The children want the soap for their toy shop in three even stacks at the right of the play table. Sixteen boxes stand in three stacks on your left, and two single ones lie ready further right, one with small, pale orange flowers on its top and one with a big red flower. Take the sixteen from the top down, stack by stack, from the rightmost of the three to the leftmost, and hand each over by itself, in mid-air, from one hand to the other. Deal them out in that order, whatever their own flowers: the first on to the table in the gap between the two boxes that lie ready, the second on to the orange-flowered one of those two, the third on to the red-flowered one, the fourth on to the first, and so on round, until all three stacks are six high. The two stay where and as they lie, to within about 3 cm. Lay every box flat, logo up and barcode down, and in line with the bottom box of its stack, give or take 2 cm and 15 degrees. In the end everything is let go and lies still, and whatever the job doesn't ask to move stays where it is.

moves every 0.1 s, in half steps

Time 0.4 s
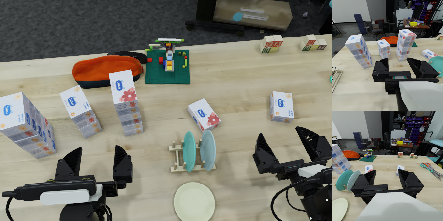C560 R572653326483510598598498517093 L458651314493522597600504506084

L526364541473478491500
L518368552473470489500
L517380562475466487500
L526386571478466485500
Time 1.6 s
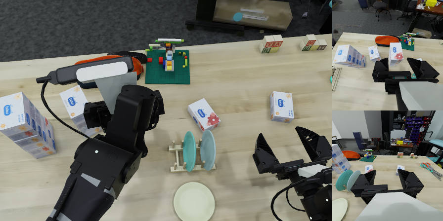C560 R572653326483510598598498517093 L473634338481553582598501522084

L496496502
L496496504
L496496504
L496496502
L498496502
L498496502
L498496502
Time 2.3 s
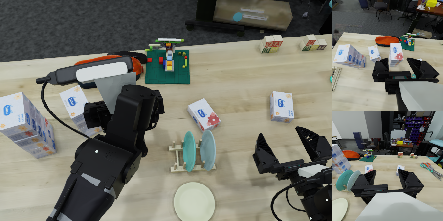C560 R572653326483510598598498517093 L473634338480553583597501522084

hold
hold
hold
hold
L499508510500498500500
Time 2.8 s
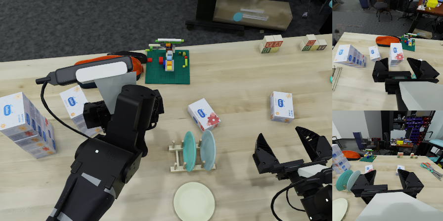C560 R572653326483510598598498517093 L472634338480553583597501523084

L498520518502496500500
L495540526500494502500
L491558527496496504500
L487558525496496504500
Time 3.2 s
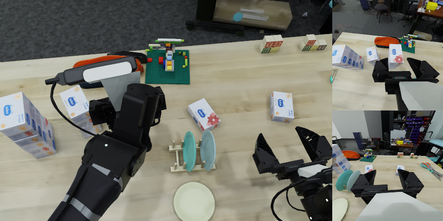C560 R572653326483510598598498517093 L473638342479551584597500524084

L486552519
L489536511
L489526507
L492518503
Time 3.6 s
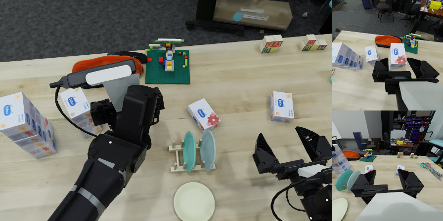C560 R572653326483510598598498517093 L472644345477551583596500527084

L496514500
L498512498496504502500
L498510500496504502500
L498508500496504502500
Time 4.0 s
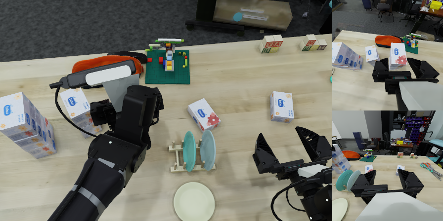C560 R572653326483510598598498517093 L472644345477551583596500527084

L498508500496504502500
L500506498496504502494
L500506498496504502494
L500504498498502502461
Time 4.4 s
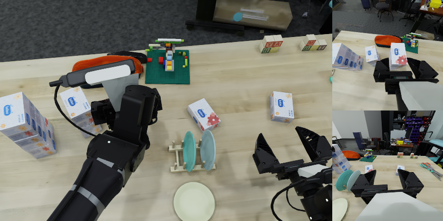C560 R572653326483510598598498517093 L471645346478551583597501526069

L498504498498500502464
L500502498498500500484
L500502498498500500489
R494496501496492500491 L500496498500500500489
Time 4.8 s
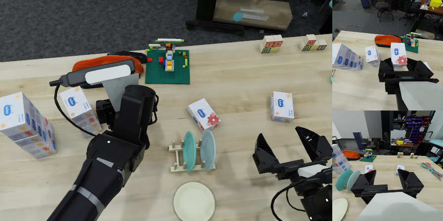C560 R572653326483511598598498518091 L471645346478552583597501525054

R488492501492484499491 L500488496500500500489
R470478503484466496495 L509470489498506500490
R450448500485448494500 L518452482498512500490
R425432502485432490500 L535440474498534498490
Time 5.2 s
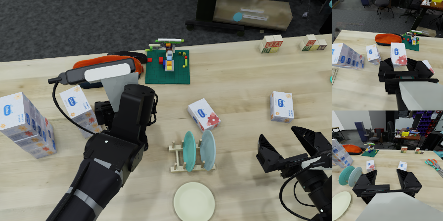C560 R571655327473526593596501528085 L471644343479555580597504523054

R408432498487422488500 L552434470498556496490
R402440497487420486500 L568430469499576494490
R408440498490422485500 L580426471499586492490
R413440500496424481500 L592426470501594494490
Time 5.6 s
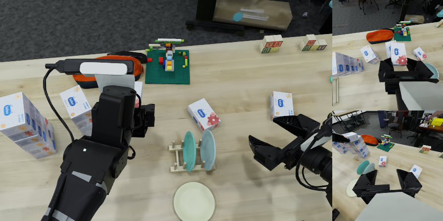C560 R559652327444544570580507559085 L476643337504565576600503493054

R415438504501426478500 L598426469503598492490
R417444505505426476500 L602428467505602493490
R420446509507428477500 L604432468507602493490
R424450511511428477500 L606436474511602495490
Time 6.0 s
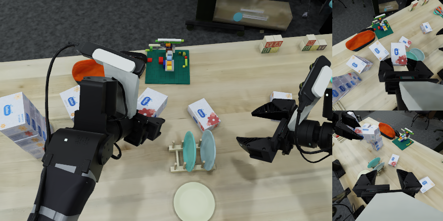C560 R546649326429559539554510583085 L488641330537572559586497449054

R426454512513428477500 L601440475510600497490
R428460512515428476500 L597440479514600498490
R430464512517430476500 L592440486517598496490
R442470514519432476500 L581442493521596494490
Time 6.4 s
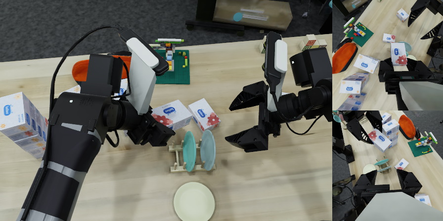C560 R534645324428569509521510597085 L499641325557577529555491417054

R454478513519434474500 L575446496521596494490
R468484514520446480500 L562448503525582493490
R478488516522456484500 L553450508527566489490
R490490513517472492500 L542452507527544489490
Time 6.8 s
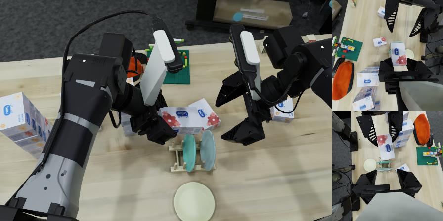C560 R529644325436577493496506600085 L505640325563578507522491403054

R493490511514484498500 L534454506524528487490
R495492507510492499500 L528458505517516488490
R495492506506494501500 L526460503514512487490
R493490505504496500500 L526462505511508489490
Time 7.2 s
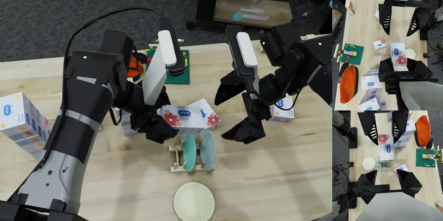C560 R529644325438578493492502600085 L506639325564577507515496401054

R493490505504496502500 L526464505509506489490
R494494503 L522470502507506491490
R496498502 L514482500503504492490
L506490501
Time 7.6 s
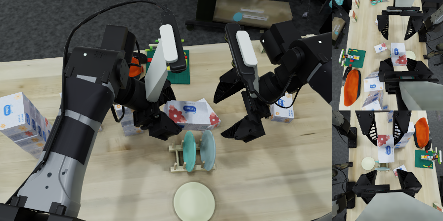C560 R529643326437578494491501600085 L509635326567573508512499401054

hold
hold
hold
hold
R484496496
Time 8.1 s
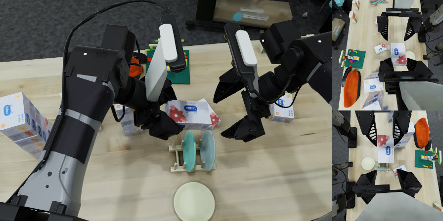C560 R529643326437578493490501600085 L509634326568573507512499401054

R473496491502498500500
R451490486
R439486489
R442484493
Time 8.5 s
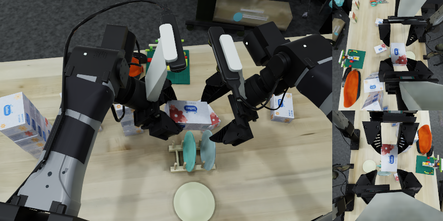C560 R520641322437577491485500599085 L509634326568573507512499401054

R452486499498508498500
R471492505498510496500
R481498508498510496500
R493502509498510496494
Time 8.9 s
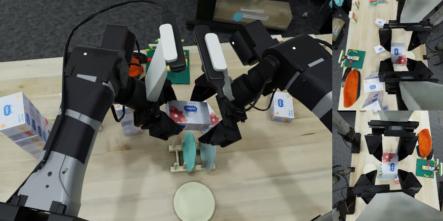C560 R514640321437577491486500599083 L509634326568573507512499401054

R497502510500508496494
R501502510500506498490
R501502508500506498493
R501500506500506498467
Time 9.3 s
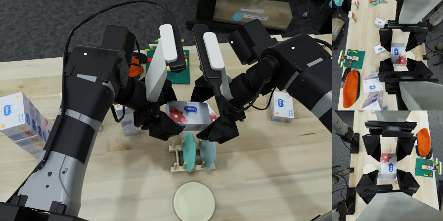C560 R514640323438578493487499599066 L509634325568573506511498401054

R502500504498504498469
R500498498496502500484 L499500506
R498498498498502502488 L499500506
R498498498498502502488 L500500504502498502528
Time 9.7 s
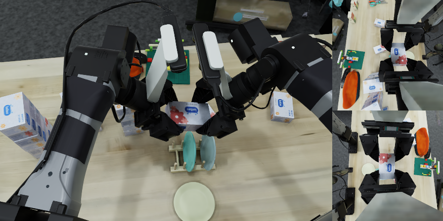C560 R514640324438578494488498599055 L510634325568573506511499401059

R498500496496502502488 L500500504502498502528
R499500494 L496504500500498502516
L494506495
R508502499 L491504493
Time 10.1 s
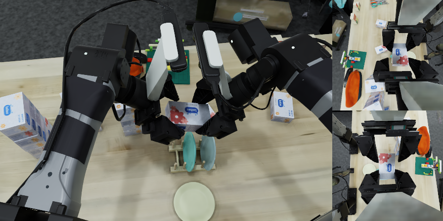C560 R514640323438578493490500599055 L510634326568573508511501401080

R520504502 L487500492
R545514509502504498490 L469494492498496502500
R566524518502510498490 L452488495498492500500
R582534525505530493490 L439486503502472498500
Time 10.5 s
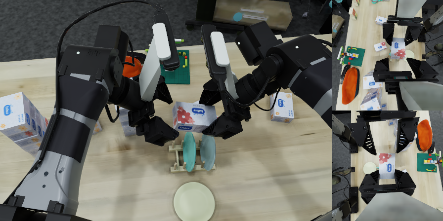C560 R520644325439579493495505600055 L505634326567574509516497401080

R583532528509544491490 L439484507506456497500
R581530529509558489490 L438488499505436494500
R585540534502570484490 L436500495497422494500
R586554538496576481490 L434514497489414493500
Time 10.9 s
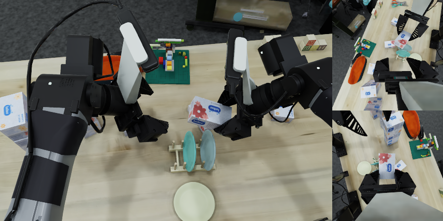C560 R530650330442580512521500598055 L496630330563569537544508410080

R588564542492580481490 L431528502483408490500
R588566542492582481490 L428540510481404490500
R588566544492584481490 L424544513483402490500
R588564544492584483490 L426548516487402492500
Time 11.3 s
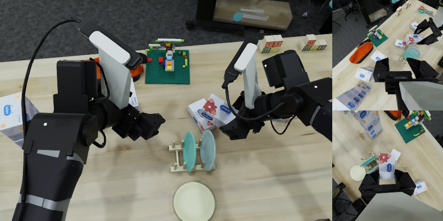C560 R538660335453585525551503586055 L487632333547566558575504434080

R589564546492586483490 L428550518489400493500
R590562544492586483490 L431552520491400495500
R590562544492588483490 L429552522494398495500
R586560538490588483490 L433548521496398498500
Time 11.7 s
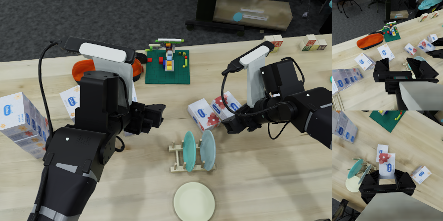C560 R548670342471589536583504556055 L480637337517566573597499477080

R583560532488586485490 L436546517498396500500
R570544524492572485490 L442542514500410502500
R558530521495560487490 L447532510502424504500
R547516515499540488490 L453512505506448505500
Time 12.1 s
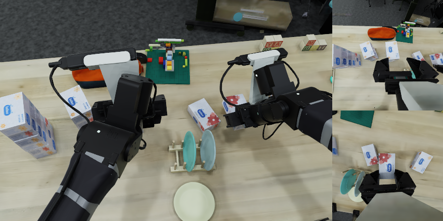C560 R555676344485592535596505527055 L476643339489567573599499515080

R537508514503526488490 L464502500506468505500
R529502513505514489490 L472496497504480504500
R527500511505510489490 L482496496501488506500
R525500511505506489490 L486498496501492506500
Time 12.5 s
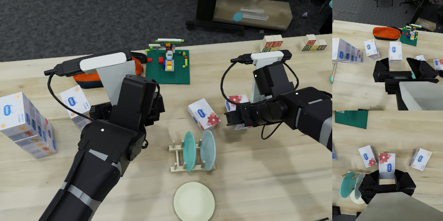C560 R556677345488593536598505520055 L474643339483566573597499524080

R525500511506506487490 L488498499501494506500
R521500510505504489490 L490498499502496504500
R515500508505504493490 L494498499
R509502505
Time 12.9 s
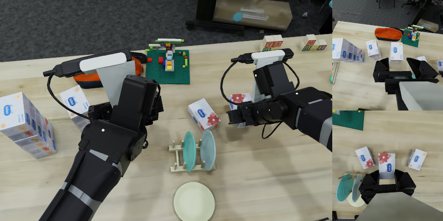C560 R559676346493592538598500518055 L472642339480565573596501526080

R506504501
R502504496
R500504496
R500504496
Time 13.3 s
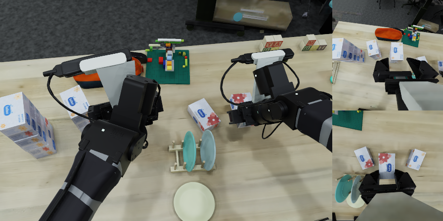C560 R559677346494592538598499518055 L472642339479565573596501527080

hold
hold
hold
hold
R506506515500498500490 L502514504500504500500
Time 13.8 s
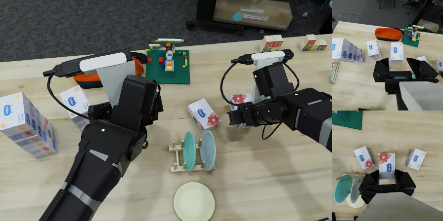C560 R559677346494592538598499518055 L472642339479565573596501527080

R515512528 L501526510
R520540536498494500490 L500548518498506502500
R522556541498492500490 L496578518492508503500
R511560527498490502490 L492586515489506505500
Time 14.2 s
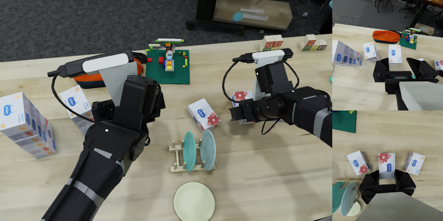C560 R563684353495592540598498517055 L474645344482562576597498525080

R503560506496492502490 L489580511487504505500
R499546494494492501490 L489560505490504503500
R497534494496494502490 L490548503492502501500
R496518498498494502490 L490538497492502501500
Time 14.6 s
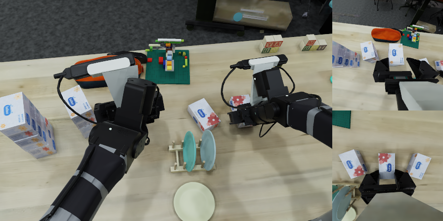C560 R563690353495592539598498519055 L473651346482563575597499524080

R498510498 L491534495492502503500
R498506498 L491532495492502503500
R498506498 L489530495492502503500
R498506498 L489530495494502501500
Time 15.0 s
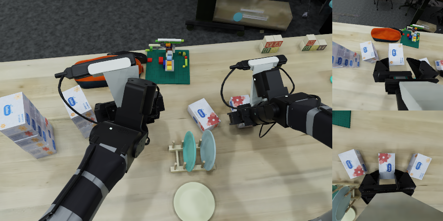C560 R563691353494592539598498520055 L473651346482563575597500523080

R498506498 L489528493494500501500
R498506498 L493524493494500501500
R498504498 L498512496
R498500500498500502526 L498508498498500500461
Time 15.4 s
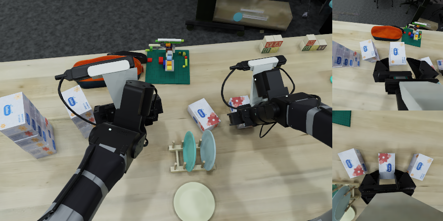C560 R563691353493592538598499521059 L472654345482565574597501523070

R500500500500500502526 L498504498498500500461
R500500500500500500516 L498502498498500500483
L498502498500500500488
R500492496 L500496498500500500488
R501484492 L500490496500500502488
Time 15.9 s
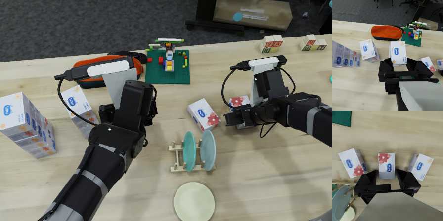C560 R563691352493593537598499521079 L472654345482565574597500523054

R504458480 L507472489500506500490
R505434472 L512454483500510500490
R505402472508500501500 L525436477500530500490
R504384478512500503500 L539424478502548498490
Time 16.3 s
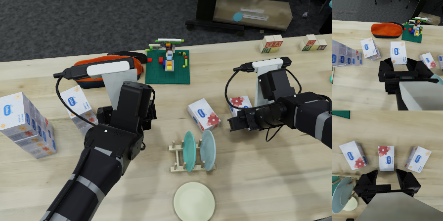C560 R565686344494595532598499521079 L472653341485569571598504517054

R492378481514496504500 L553416480505564494490
R477376487518492504500 L563408481507576493490
R460380483519472506500 L571402482511582493490
R448384480521452506500 L577396481515584492490
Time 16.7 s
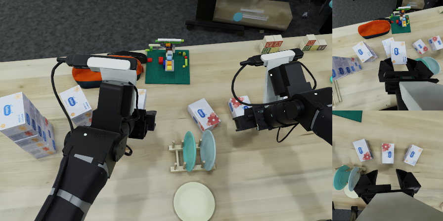C560 R563671339491594534596500527079 L477650335509575565599501484054

R438388477523432509505 L583398479517586492490
R431390474523418511505 L585402476517586492490
R425390471523410513500 L585406476517588492490
R419390471524406517500 L587414478517588492490
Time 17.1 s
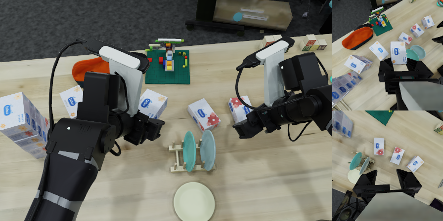C560 R555658334474591532580502560084 L487643330536577554585497447054

R415394468524404519500 L589426482517588492490
R409396466524404521500 L589434482517586492490
R403410469520404522500 L586438486517586492490
R398428472515404524500 L586438488519586492490
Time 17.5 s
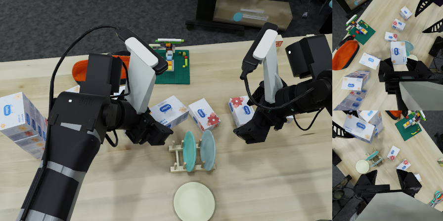C560 R543645329454586520545503589084 L497641326554578532558493419054

R404448475513404524500 L581442493519586490490
R412458478513404526500 L575446494521586488490
R431464484513422526500 L564450499524572487490
R445468490513436524500 L554452502524560487490
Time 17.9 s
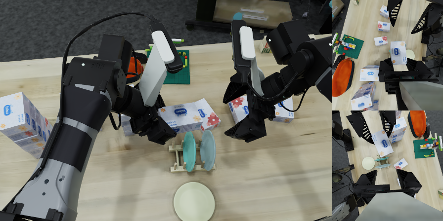C560 R533643326442582498505506600084 L504641325562578509526491404054

R463470490512460517500 L542452501522540486490
R472472495513474514500 L534452504520526486490
R481474492509486511500 L530456501515516488490
R483478492505492509500 L528458501514510487490
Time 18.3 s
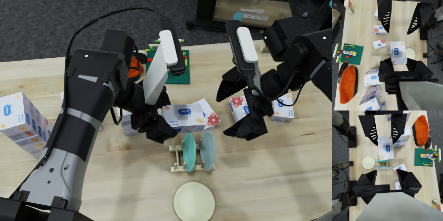C560 R530641326439579494492502600084 L506639325563577506515495401054

R485480492501494506500 L528462501510508487490
R487482492501496506500 L526462501510506487490
R489484495502496504500 L522466502509506489490
R492490497 L514476502505504493490
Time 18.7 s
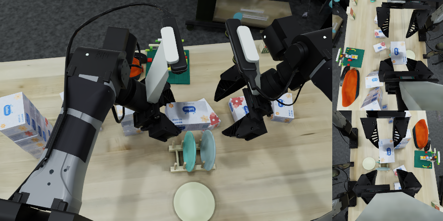C560 R529639325438578493490501600084 L508636325566574506512498401054

R496494500 L508486501
L502494500
hold
hold
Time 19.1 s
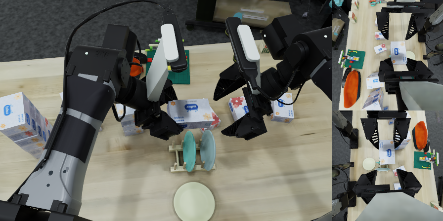C560 R528639325437578493490500599084 L509634326568573507511499401054

hold
R490502499
R478504498500496500500
R458504495
R446504498498498498500
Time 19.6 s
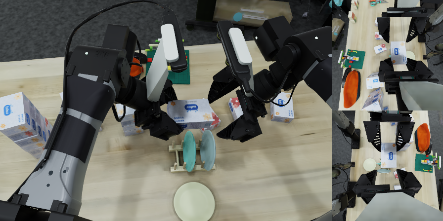C560 R524639324437577490485500599084 L509634326568573506511499401054

R448500500
R457500503
R475500507498508498500
R485502508500508496500
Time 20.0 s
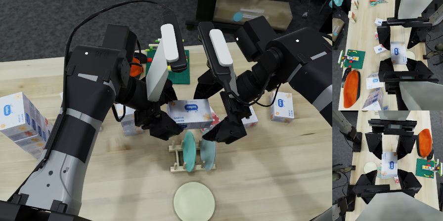C560 R516639322437577488483501599084 L509634325568573506511499401054

R495502511500508496494
R499502512500508496494
R501502512502508496491
R503504510502506496494
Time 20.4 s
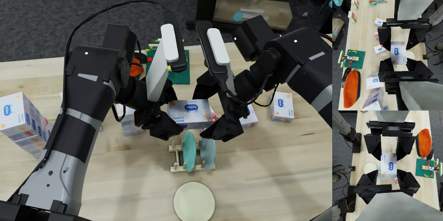C560 R515639323437577489484501599074 L509634325568573506511498401054

R503502508502506496467
R503502506500504496469
R502502500498504498483 L500502504
R502500502498504498483 L500502504
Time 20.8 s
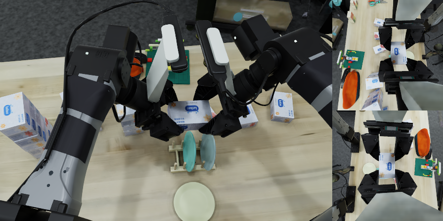C560 R515639324437577491485500599060 L510634325568573505510498401054

R502502500498504498483 L500502504502498502527
L500502504502498502527
L496504500500498502516
L496504498
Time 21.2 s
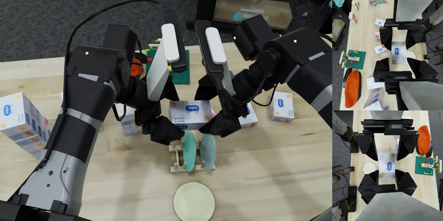C560 R516639324439579491488502599060 L510634326568573507511500401080

R512498499 L491500495
R524500503 L487498492
R555508512502506502490 L469496490498496500500
R582516523504516502490 L451494492500492498500
